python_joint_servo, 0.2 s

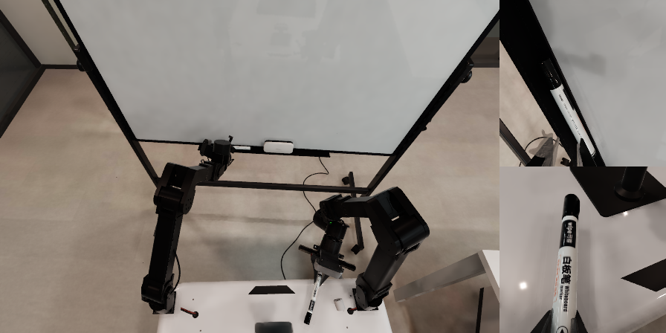R joints 23 100 41 -73 -38 -148, 49 -165 43, -75 34 -56, 40 92 2, 14. L joints -20 136 87 17 -12 -75, 589 134 12, 83 -7 -55, 48 -42 77, 18. Camera -127 27 919, 57 1 -82, -1 -100 -2
right.servo_j([0.406, 1.750, 0.709, -1.268, -0.656, -2.580])
right.gripper.move(0.014)
left.servo_j([-0.342, 2.380, 1.515, 0.293, -0.209, -1.311])
left.gripper.move(0.018)

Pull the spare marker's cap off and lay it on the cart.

right.servo_j([0.417, 1.775, 0.671, -1.230, -0.662, -2.583])
right.gripper.move(0.000)
left.servo_j([-0.287, 2.494, 1.796, -0.023, -0.159, -1.575])
